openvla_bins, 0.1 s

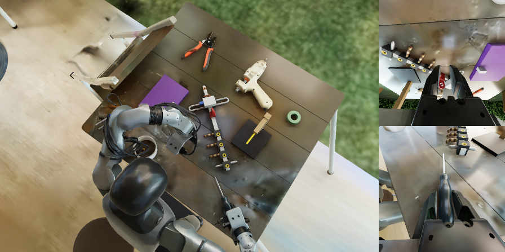R 140 298 1191, -30 -56 78, 93 -35 10, 27. L 2 27 1192, 11 16 98, -78 -60 19, 18. Camera 1237, -1 -29 -96

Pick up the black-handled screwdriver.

129 125 120 128 131 123 0 128 128 128 128 128 128 55
